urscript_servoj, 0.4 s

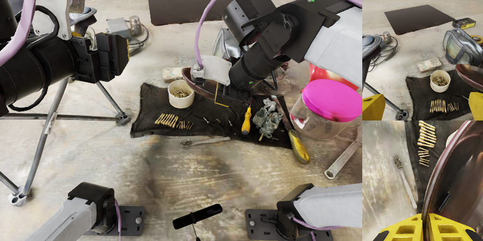R joints 34 74 75 -66 -5 -49, 235 -55 225, 31 32 -90, 95 -15 28, 4. L joints -11 37 68 -50 3 1, 207 181 380, 92 -23 -32, -25 -97 0, 79. Camera -106 25 567, 61 3 -79, 3 -100 -1
servoj([0.5937, 1.2835, 1.3170, -1.1505, -0.0910, -0.8559]) # right
rq_move(244) # right
servoj([-0.1999, 0.6392, 1.1916, -0.8725, 0.0440, 0.0175]) # left
rq_move(41) # left

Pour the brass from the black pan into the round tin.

servoj([0.2962, 0.9470, 1.0623, -1.1185, 0.2366, -1.1506]) # right
rq_move(255) # right
rq_move(38) # left
